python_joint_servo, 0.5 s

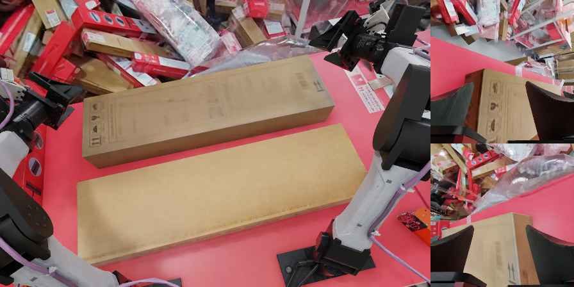R joints -32 119 87 -2 -48 25, 508 -380 135, 86 33 -38, -6 -68 -73, 87. L joints 24 113 77 6 42 -31, 513 311 138, 86 -34 -37, 4 -68 73, 87. Camera 5 -4 701, 45 -4 -89, -21 -98 -6
right.servo_j([-0.563, 2.085, 1.513, -0.039, -0.832, 0.437])
right.gripper.move(0.087)
left.servo_j([0.424, 1.978, 1.343, 0.111, 0.727, -0.533])
left.gripper.move(0.087)

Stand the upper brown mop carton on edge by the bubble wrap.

right.servo_j([-0.561, 2.191, 1.406, 0.181, -0.884, 0.518])
left.servo_j([0.422, 2.098, 1.242, 0.337, 0.765, -0.624])
